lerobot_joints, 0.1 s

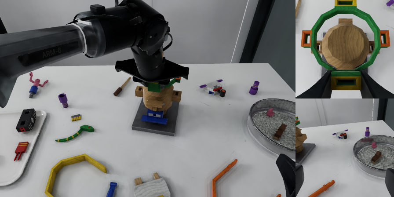R joints 4 0 -1 -5 20 14, 176 -293 172, 97 1 -25, -3 -99 -13, 100. L joints -44 121 -112 16 59 -37, 421 -37 167, 48 -12 -87, -22 -98 1, 34. Camera -2 -21 470, 76 1 -65, 0 -100 -1
{"right_j1.pos": 4.2, "right_j2.pos": -0.3, "right_j3.pos": -0.9, "right_j4.pos": -5.0, "right_j5.pos": 20.3, "right_j6.pos": 13.6, "right_grip.pos": 100, "left_j1.pos": -43.7, "left_j2.pos": 121.0, "left_j3.pos": -112.4, "left_j4.pos": 16.4, "left_j5.pos": 58.7, "left_j6.pos": -36.6, "left_grip.pos": 34}

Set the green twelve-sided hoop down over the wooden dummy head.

{"right_j1.pos": 4.2, "right_j2.pos": -0.3, "right_j3.pos": -0.9, "right_j4.pos": -5.0, "right_j5.pos": 20.3, "right_j6.pos": 13.6, "right_grip.pos": 100, "left_j1.pos": -43.9, "left_j2.pos": 120.7, "left_j3.pos": -110.4, "left_j4.pos": 17.3, "left_j5.pos": 56.9, "left_j6.pos": -37.6, "left_grip.pos": 0}
